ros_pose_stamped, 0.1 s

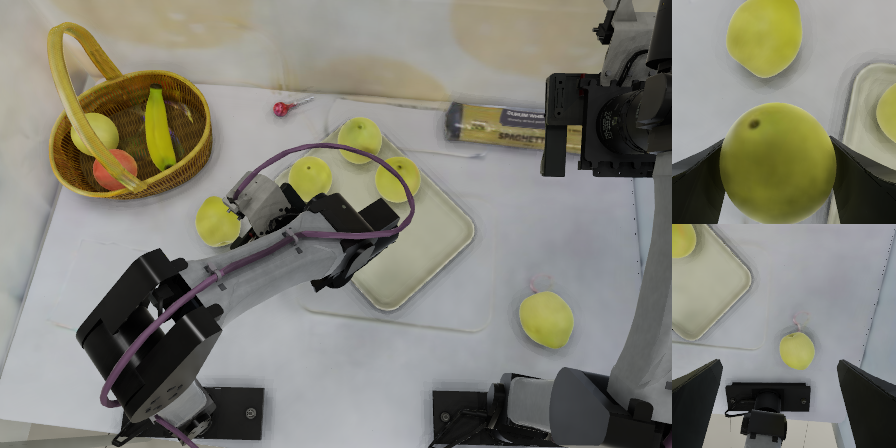R 272 -270 310, 43 1 -90, -1 -100 -1, 86. L 247 119 93, 47 67 -58, 81 -59 -2, 68. Camera -2 -22 885, 33 5 -94, 2 -100 -5
right_pose: {position: {x: 0.2719, y: -0.2702, z: 0.3104}, orientation: {x: -0.976, y: 0.007, z: -0.219, w: 0.005}}
right_gripper: {position: 0.0861}
left_pose: {position: {x: 0.2472, y: 0.1187, z: 0.0934}, orientation: {x: -0.794, y: -0.400, z: -0.404, w: 0.217}}
left_gripper: {position: 0.0679}

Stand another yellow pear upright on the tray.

right_pose: {position: {x: 0.2719, y: -0.2702, z: 0.3105}, orientation: {x: -0.976, y: 0.006, z: -0.219, w: 0.005}}
right_gripper: {position: 0.0869}
left_pose: {position: {x: 0.2705, y: 0.0893, z: 0.1029}, orientation: {x: -0.779, y: -0.310, z: -0.492, w: 0.234}}
left_gripper: {position: 0.0273}
